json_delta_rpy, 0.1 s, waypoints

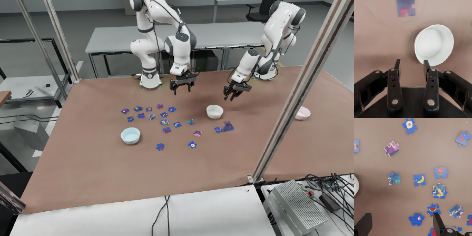R 493 -330 259, -1 1 -100, 21 -98 -1, 88. L 432 11 136, -2 -25 -97, 1 -97 25, 41. Camera 1492 -486 987, -73 9 -68, 12 99 0

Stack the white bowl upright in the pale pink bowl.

{"right": {"position": {"x": 0.2, "y": 2.0, "z": -2.0}, "rotation": {"roll": -0.7, "pitch": -0.8, "yaw": -0.3}}, "left": {"position": {"x": 6.9, "y": -25.1, "z": -34.0}, "rotation": {"roll": 0.4, "pitch": -1.0, "yaw": 0.6}}}
